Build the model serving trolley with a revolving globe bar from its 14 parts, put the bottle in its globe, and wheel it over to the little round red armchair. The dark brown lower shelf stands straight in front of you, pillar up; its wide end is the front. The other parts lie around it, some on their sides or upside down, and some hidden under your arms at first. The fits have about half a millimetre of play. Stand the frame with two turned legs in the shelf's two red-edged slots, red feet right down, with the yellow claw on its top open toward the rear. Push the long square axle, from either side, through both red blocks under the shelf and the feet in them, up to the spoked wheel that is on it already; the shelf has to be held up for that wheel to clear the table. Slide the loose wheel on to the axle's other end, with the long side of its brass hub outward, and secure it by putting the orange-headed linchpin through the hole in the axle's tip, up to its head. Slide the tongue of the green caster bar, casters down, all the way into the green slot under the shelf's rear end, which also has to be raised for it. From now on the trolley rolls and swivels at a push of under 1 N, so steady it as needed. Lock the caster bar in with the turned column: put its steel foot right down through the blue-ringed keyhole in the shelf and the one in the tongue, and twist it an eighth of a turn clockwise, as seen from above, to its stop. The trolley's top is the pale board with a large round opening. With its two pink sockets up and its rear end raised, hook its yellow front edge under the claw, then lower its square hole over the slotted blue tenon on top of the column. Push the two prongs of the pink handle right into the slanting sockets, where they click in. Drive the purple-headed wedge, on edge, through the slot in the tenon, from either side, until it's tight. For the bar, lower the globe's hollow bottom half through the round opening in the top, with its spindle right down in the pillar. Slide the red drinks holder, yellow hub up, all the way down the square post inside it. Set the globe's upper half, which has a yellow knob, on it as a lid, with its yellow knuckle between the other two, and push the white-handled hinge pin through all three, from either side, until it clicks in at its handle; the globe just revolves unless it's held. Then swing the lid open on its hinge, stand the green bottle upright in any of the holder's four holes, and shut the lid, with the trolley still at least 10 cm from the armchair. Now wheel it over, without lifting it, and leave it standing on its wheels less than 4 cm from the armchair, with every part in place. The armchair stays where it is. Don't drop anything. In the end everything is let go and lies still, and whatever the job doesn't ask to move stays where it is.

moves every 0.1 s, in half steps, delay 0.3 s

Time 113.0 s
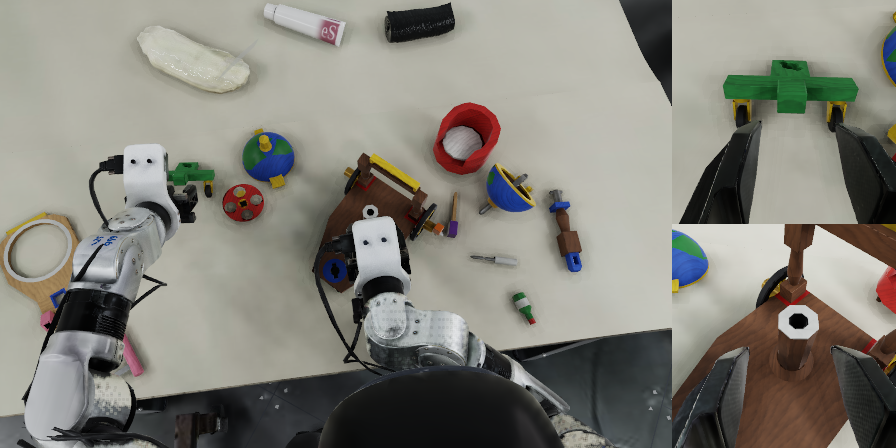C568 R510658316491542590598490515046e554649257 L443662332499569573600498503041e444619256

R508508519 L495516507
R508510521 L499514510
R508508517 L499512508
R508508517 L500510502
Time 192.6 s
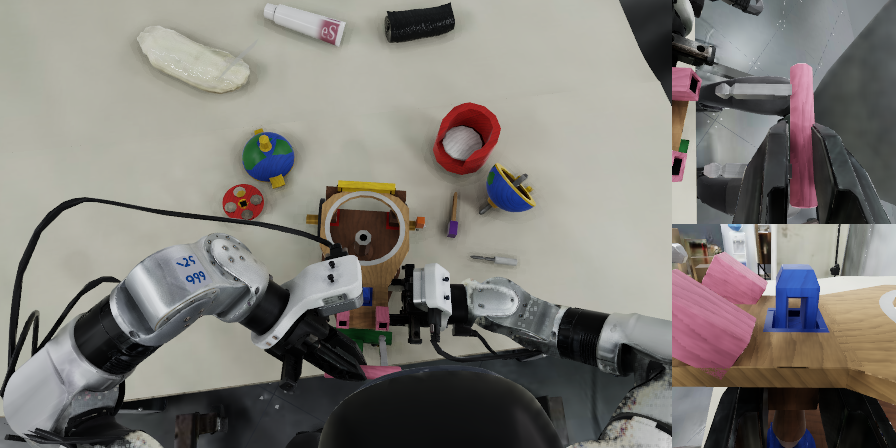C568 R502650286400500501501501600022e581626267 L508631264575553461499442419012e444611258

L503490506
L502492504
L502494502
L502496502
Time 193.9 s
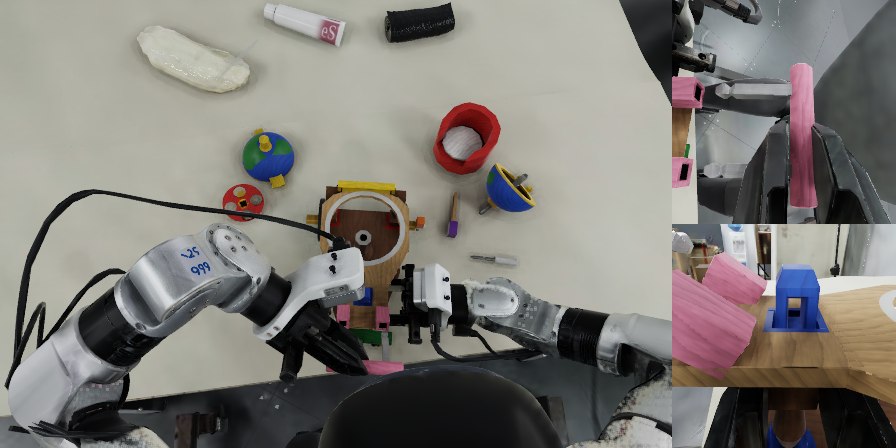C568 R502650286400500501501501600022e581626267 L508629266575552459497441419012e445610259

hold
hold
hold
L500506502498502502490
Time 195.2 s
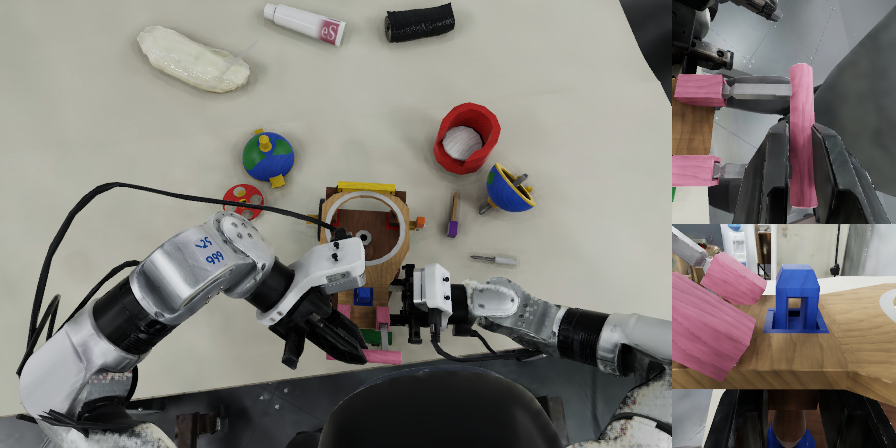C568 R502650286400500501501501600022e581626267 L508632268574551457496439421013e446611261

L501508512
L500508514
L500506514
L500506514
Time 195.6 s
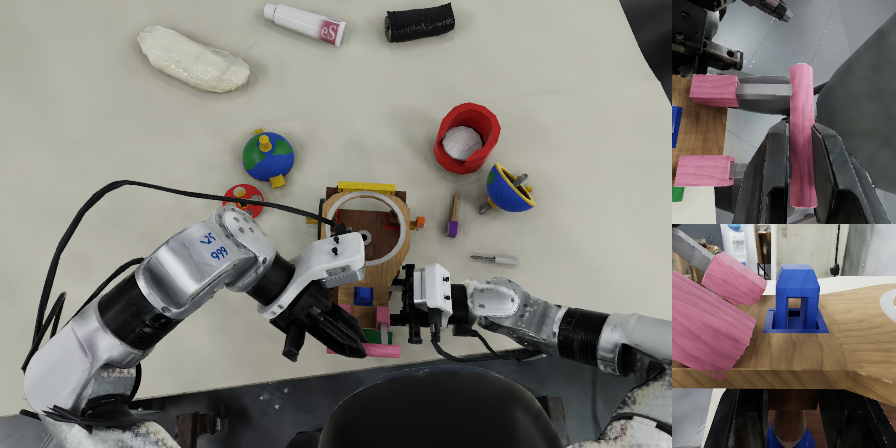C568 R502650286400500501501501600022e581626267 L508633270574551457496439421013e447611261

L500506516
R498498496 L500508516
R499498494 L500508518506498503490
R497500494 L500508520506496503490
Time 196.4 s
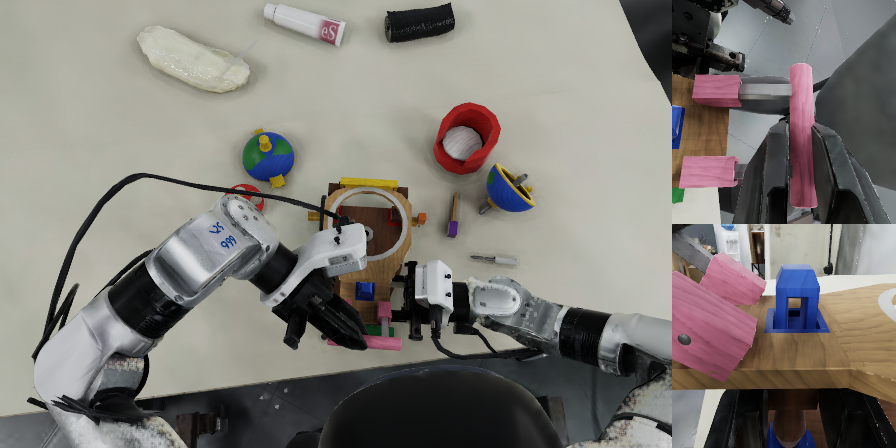C568 R503650288400500505505501600022e581626266 L509633272574549454493437423012e448611263

R495498487 L498508514507494505490
R495500487 L498508514507494505490
R495498487 L498508514507494505490
R495498487 L498508514508494503490
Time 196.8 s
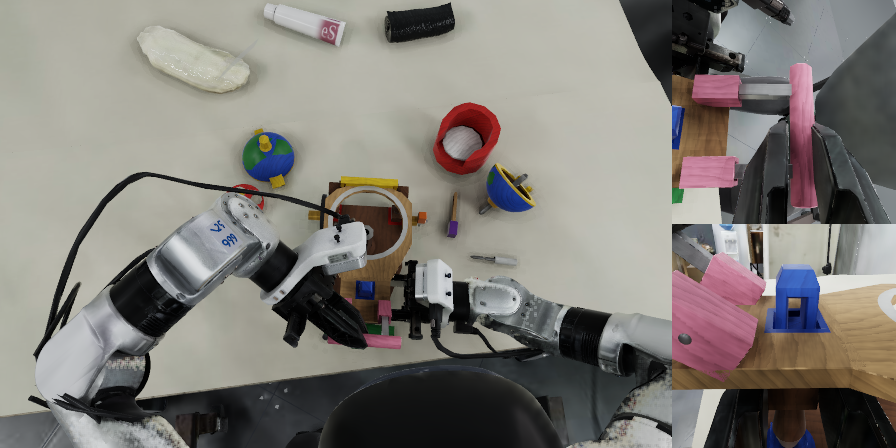C568 R503650288400500505505501600022e581625266 L509633272574549453493437423012e449611263

R495498487 L498510516508494503490
R495498487 L500512518507494505490
R495498487 L500514520507494505490
R495498487 L499516522507494505490
R496498485500494500490 L499518524507494505490
R494498485500494500490 L499520524509494505490
R494498483500492502490 L497520524509494505490
R492498481500490502490 L498520520509492507490
R492498479500490502490 L498520520509492507490
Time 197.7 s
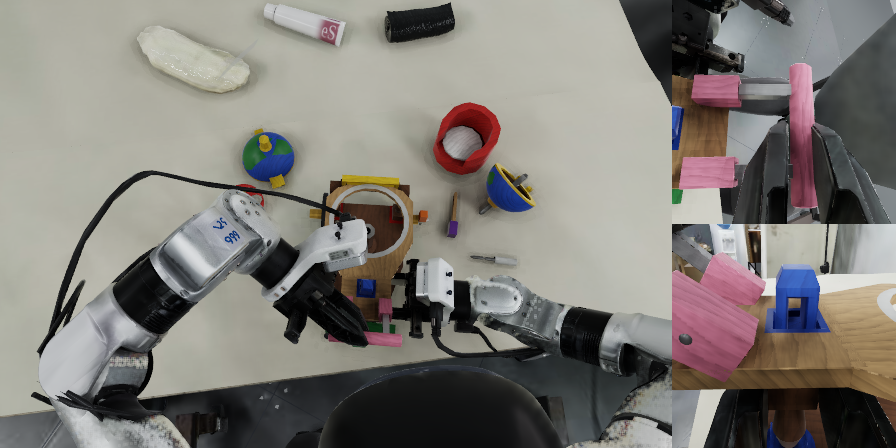C568 R503650289400500506506500600022e581625266 L509633273574548452492436423012e449611264

R492498479500490502490 L498518518509492507490
R492498479500490502490 L498518520509492507490
R492498479500490502490 L498518520509492507490
R492498479500490502490 L498518520509492507490
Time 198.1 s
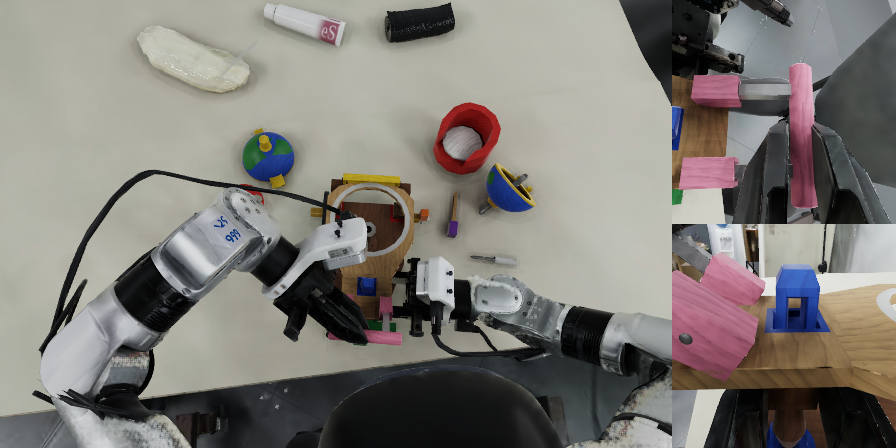C568 R503650289400501507507500600022e581625266 L509633273574547452491436423012e449611264

R492498479500490502490 L498518518509492507490
R492498479500490502490 L496518518511492509490
R492498479500490502490 L496518518513494512490
R492498479500490502490 L494520517515496512490
R492498479500490502490 L492518517515496512490
R492498481500492502490 L492516517513496510490
R492498481500492502490 L494516517511496509490
R492498481500492502490 L494516517509494507490
R494498481500492502490 L496518520509494507490
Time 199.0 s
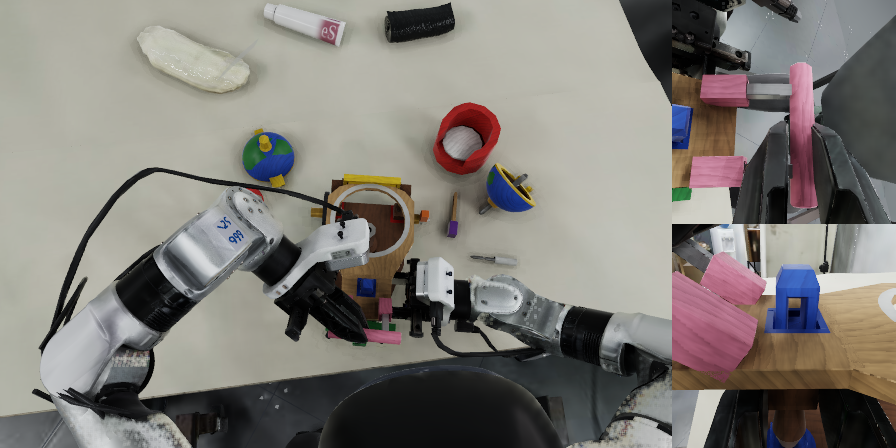C568 R503650289400501506506500600022e581625266 L509634274572551453491439421012e450611264

R494498481500492502490 L496516520509492507490
R492498481500492502490 L496516520509492507490e498492500
R492498481500492502490 L496516518509492507490
R494498481500492502490 L496516518507492507490
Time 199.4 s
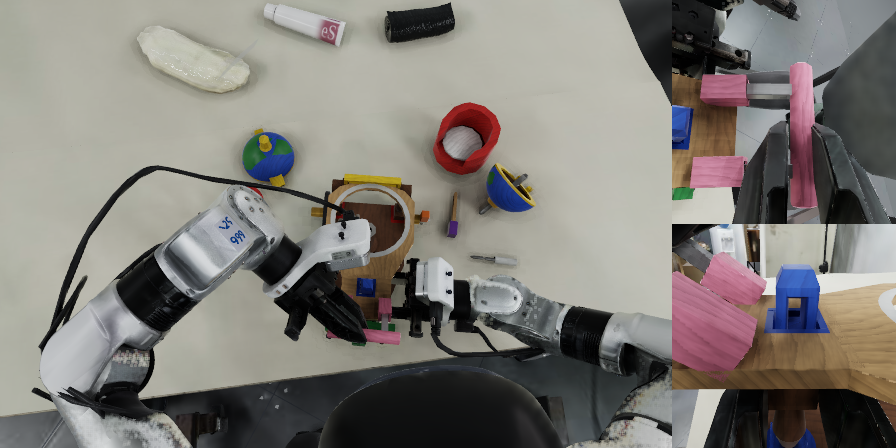C568 R503650289400501506506500600022e581625266 L509634274571552452491440421012e450610264

R494498481500492502490 L496516518507492507490
R492498481500490502490 L496516518507492507490
R492498481500490502490 L496516518507492507490
R494498481500492502490 L496516518507492507490
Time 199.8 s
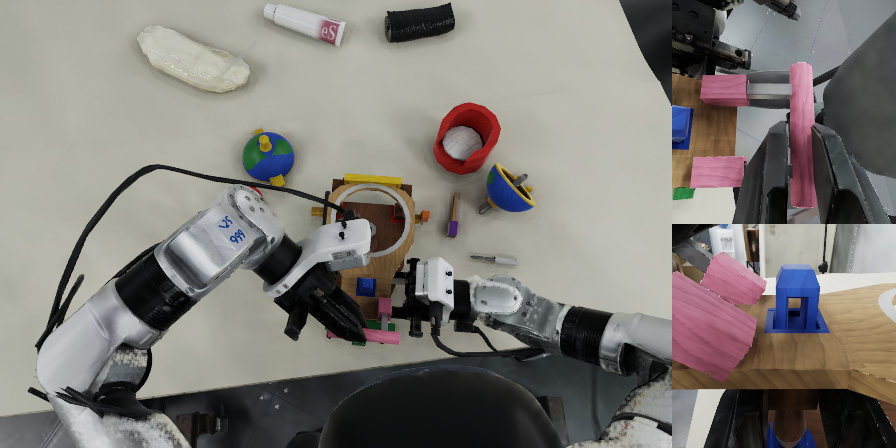C568 R503650289400501507507500600022e581625266 L508634274571552452490440420012e450609264

R496498485500494502490 L497512512505494505490
R497500492500496502490 L497506506504496504490
R498500496500498500490 L498502502502498502490
R500500502500500500490 L498498496500500500490
R500500502500500500524 L498498498500500500517
R500500500500500500524 L498500500500498500517
R500500504500502500518 L498500502500498502513
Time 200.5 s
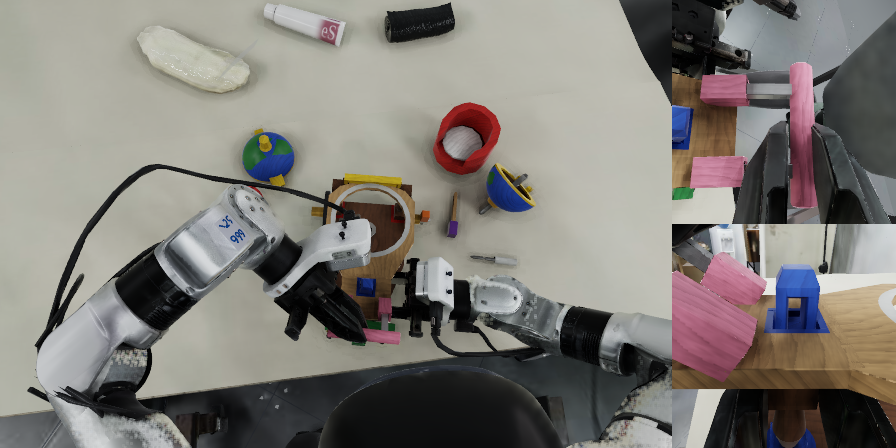C568 R503650289400501506506500600022e581625266 L509634274571552452491440421012e450609264

R499500506
R499500506
R499500506
R500500504
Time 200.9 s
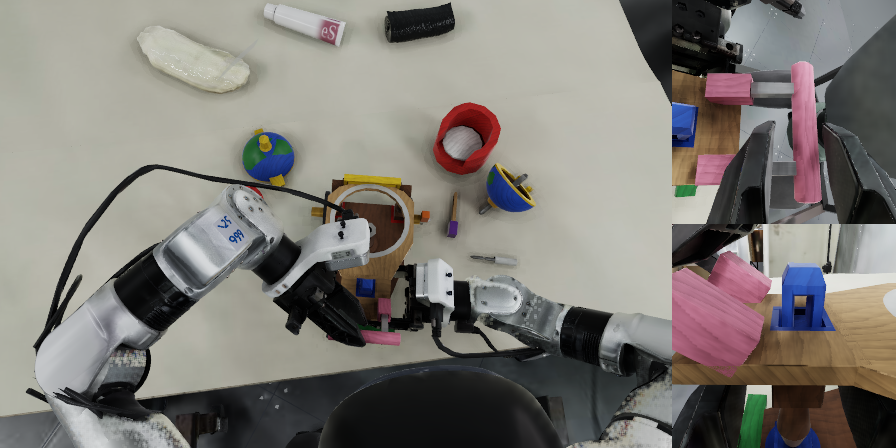C568 R503650288400501505505500600044e581625266 L508634274571553453492440420027e449609264

R524500503 L485488510
R546500499 L469476521
R569496498 L468476531509496493500
R576494501502506504500 L476484531514492485500
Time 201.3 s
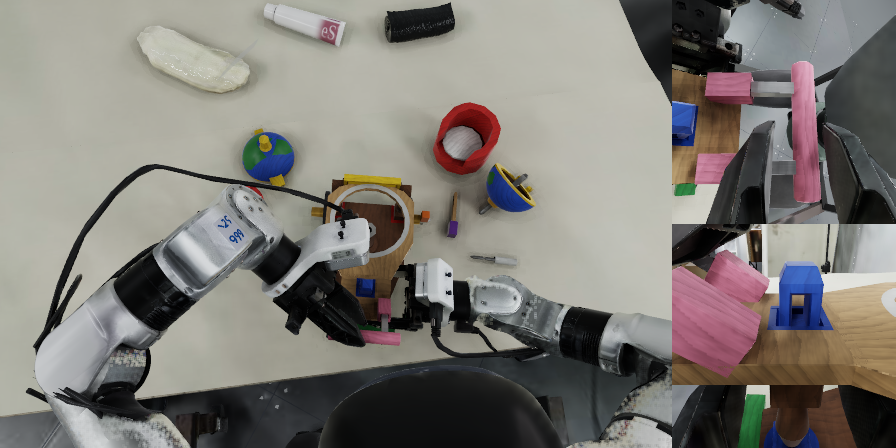C568 R503650288400501506506501600044e582625266 L508634274571553453492440421027e449609264

R560496505503520506500 L486490531519486476508e477498475
R537500508505534507500 L490490531524484471508e473504471
R523500509505542507500 L488494531524482469511
R520500504505542507500 L486500531526482469508
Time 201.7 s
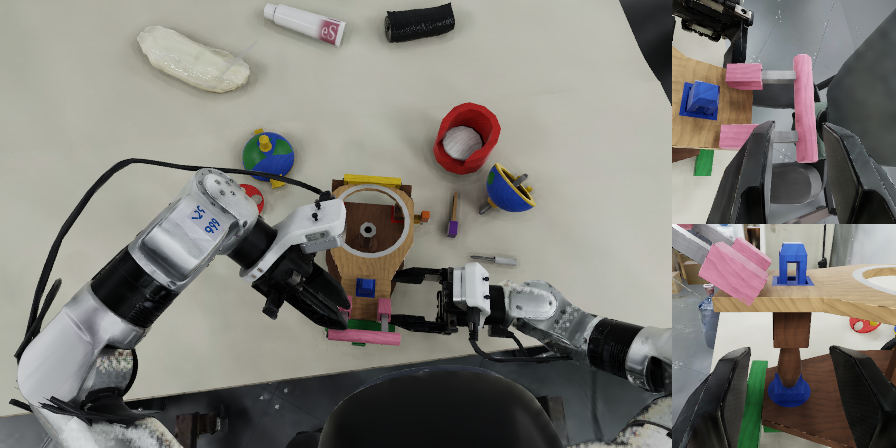C568 R515651288400501508508501600044e586623261 L503630279575551458492444417028e447607262

R519502506504544504500 L476502535528480469510
R519502506502544502500 L470508535530480469507
R519502506500542500495 L464528530530482469500
R517504506498540500495 L463544524530484469500
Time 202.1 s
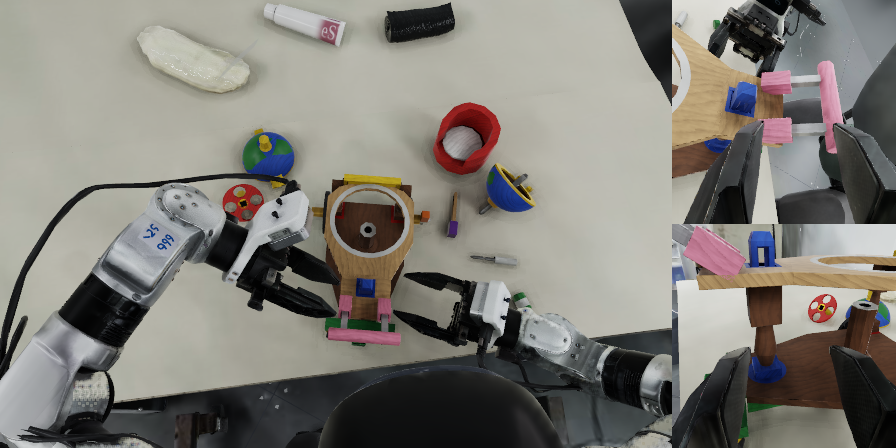C568 R519652289405498530530500595044e589624257 L501631283585543471493455411039e443609257

R512504503498526500500 L474534517523488478500
R512506503496528500500e503510476 L493538511527494479500
R514510504494534499500e503514472 L507548507529498475500
R513510506492540497500 L520550504532498469500
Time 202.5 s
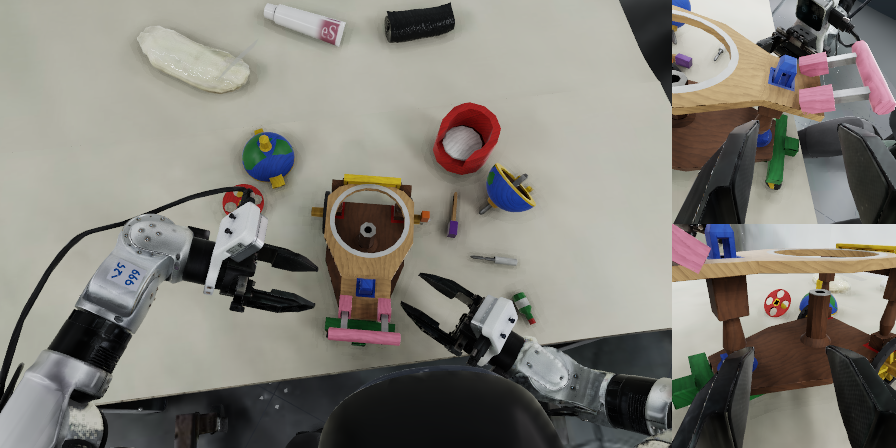C568 R523654291417498556556501583040e590625252 L495637288595529487497467406045e440616250

R513508510493540495500 L523536507534498470500
R513510508489540495500 L529520509533500472500
R515514508487542494500 L531512510531502473500
R515514510487540494500 L517506506520500484500
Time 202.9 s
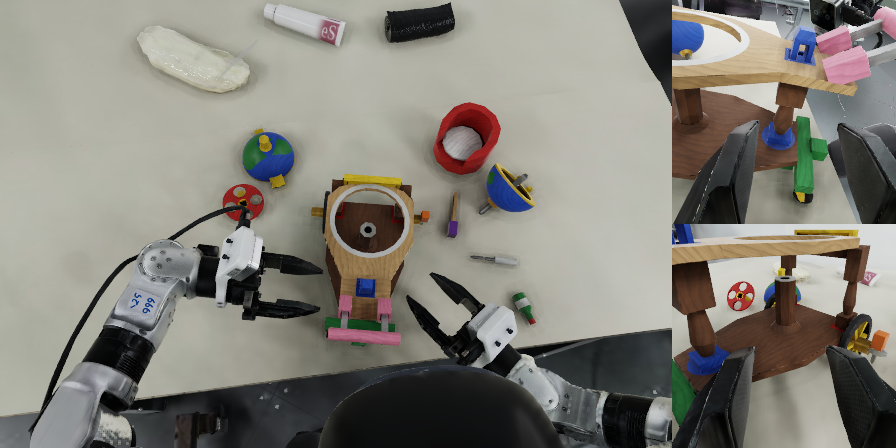C568 R526656293431501572572502569040e590628248 L496646289599514493496481402045e442626249

R515516510485540494500 L504506500509500495500
R517518510483540492500 L498504498
R517520512481540492500 L500502496
R518522514479540492500 L500502496
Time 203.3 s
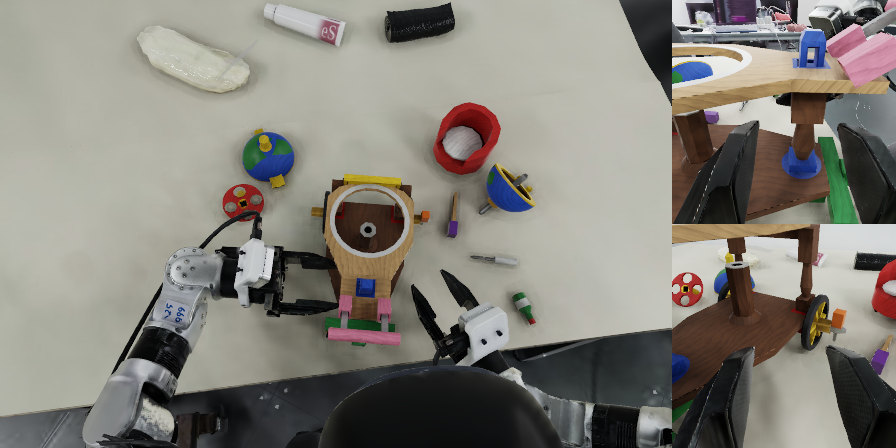C568 R529658296455509589589503545040e589631246 L501648291600498494494500400045e449634251

R518520516479538493500 L500500496
R522522521477538493500 L500500496e494490503
R524524523475536493500 Le494490503
R525526527472534495500e475522509
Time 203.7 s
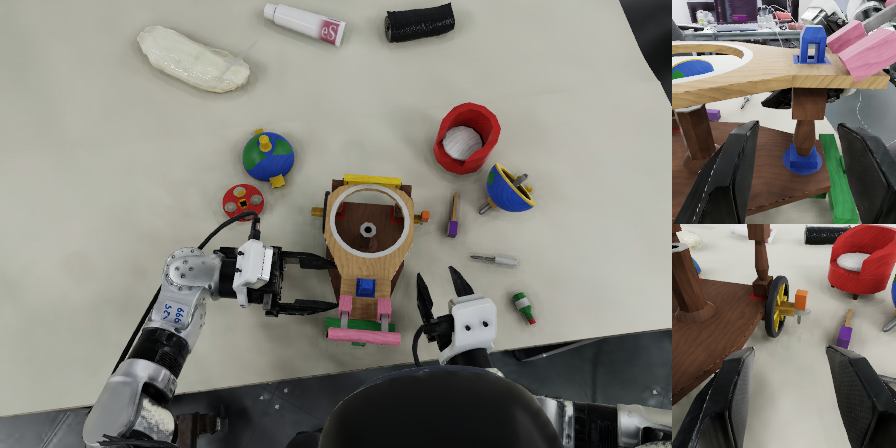C568 R532661300480521596598502520040e585636247 L501649291600499494494500400045e449634251

R525526527472528497500e479518508
R522520523478522497500
R520516518482514498500
R514514516486508500500
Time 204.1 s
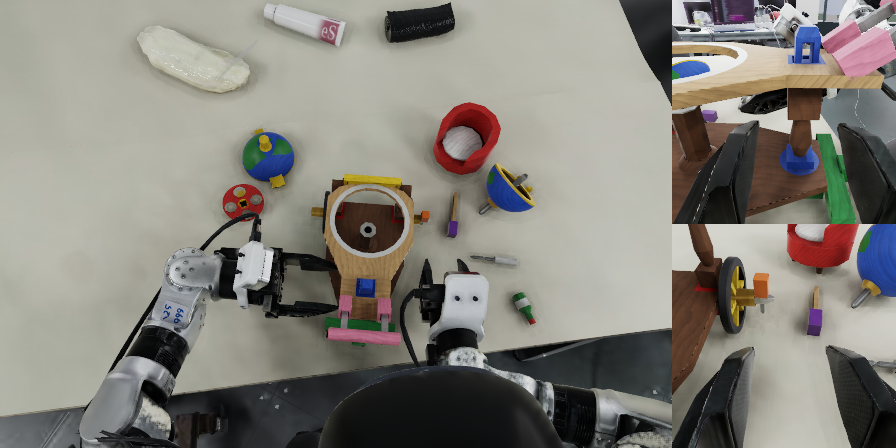C568 R536665305502535594600500498040e581639250 L501649290600499493493501400045e449633251

R510512515488504501500
R511510513492502501500
R509508513492502501500e498502498
R509506511494502501500e496504498
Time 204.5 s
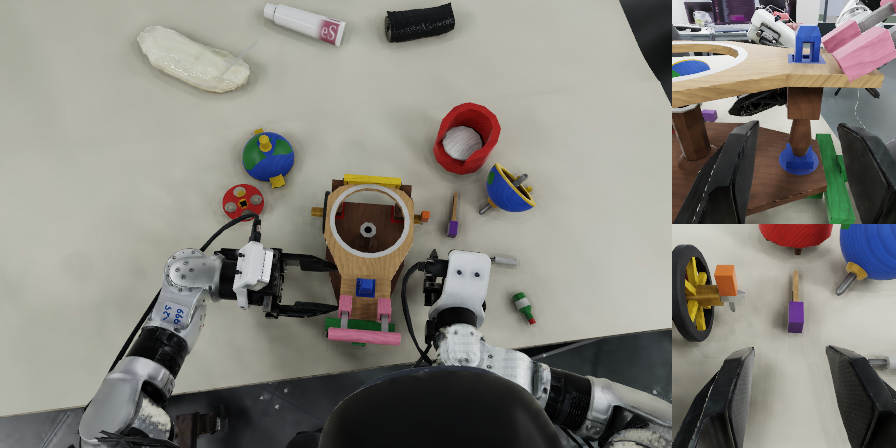C568 R540668309511545589599499488040e579640252 L501649290600498493493500400045e449633251

R507506513494504503500
R505506511494502501500
R501504506
hold
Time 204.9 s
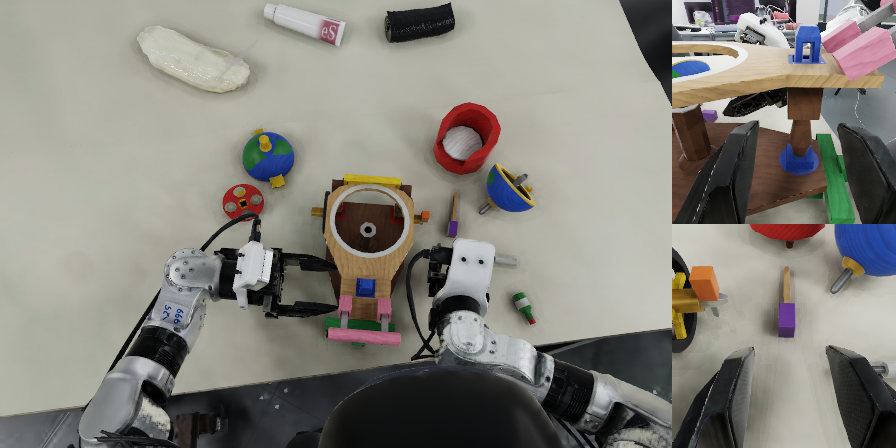C568 R541669311513549586599499486040e579640252 L501649290600499493493500400045e449633251

hold
R496498500
hold
hold
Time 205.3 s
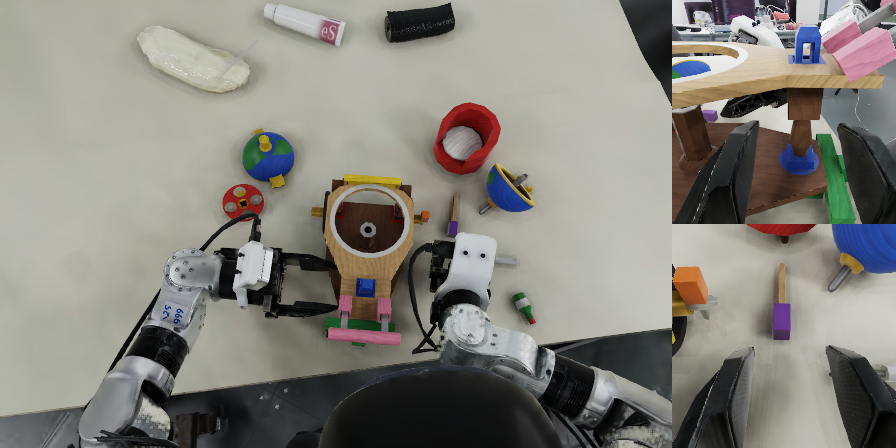C568 R542670312514551585599499485040e578640253 L501649290600499493493500400045e449633251

hold
R498506514502500500500 L516500498
R499514530502502500500 L533498494
R504520535 L543500491
R506518531 L542502489
R509512523 L533502492
R508508519 L529502493
R507506513 L525502495
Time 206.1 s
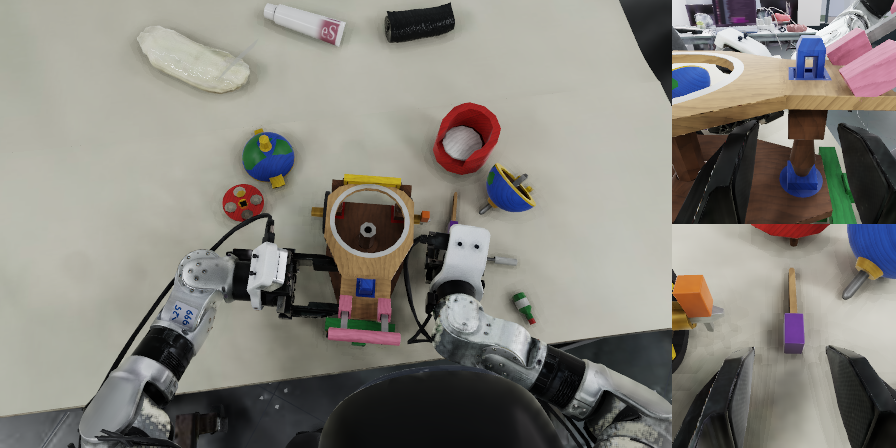C568 R541672316513551585599499485040e577641255 L506648290600498494494501400045e449633251

R505504511 L523502495
R505504511 L521502494500504502500
R503502508 L521502496
R504500504 L521502496
